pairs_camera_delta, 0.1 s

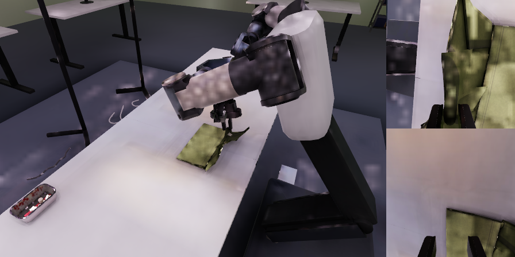R 139 -154 1178, -31 65 69, 84 53 -12, 30. L 141 0 996, 16 93 33, -92 1 40, 12. Camera 755, 0 -79 -61

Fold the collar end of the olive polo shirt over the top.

R: position x=+0 y=+0 z=+0 rotation rx=+0.0 ry=+0.0 rz=+0.0 grip=+1 | L: position x=-16 y=-11 z=+1 rotation rx=-0.6 ry=+1.1 rz=+0.2 grip=-4
